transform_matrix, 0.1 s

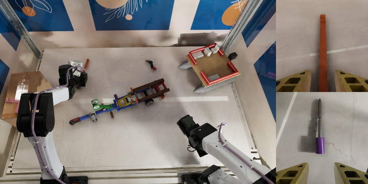R 159 -314 52, 16 -46 -87, -94 -34 1, 31. L 556 290 30, 79 -11 -60, -15 -99 -1, 28. Camera -37 -10 905, 48 -1 -88, -2 -100 0
right matrix: 0.296 -0.942 0.158 0.159 -0.823 -0.335 -0.458 -0.314 0.484 0.006 -0.875 0.052; gripper: 0.031
left matrix: 0.590 -0.145 0.794 0.556 -0.093 -0.989 -0.112 0.290 0.802 -0.008 -0.597 0.030; gripper: 0.028

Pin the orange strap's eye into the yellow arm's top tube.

right matrix: 0.295 -0.942 0.159 0.159 -0.823 -0.335 -0.458 -0.314 0.484 0.004 -0.875 0.052; gripper: 0.030
left matrix: 0.547 -0.152 0.823 0.562 -0.097 -0.988 -0.118 0.288 0.831 -0.015 -0.555 0.039; gripper: 0.027
